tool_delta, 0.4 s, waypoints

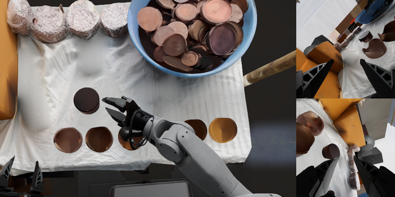R -131 935 223, -83 29 48, -2 -87 49, 47. L -379 946 45, 3 21 98, 71 69 -16, 79. Camera 1067, 0 97 25, 100 0 0

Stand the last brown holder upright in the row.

R479484526525504458499 L500500500500500500501
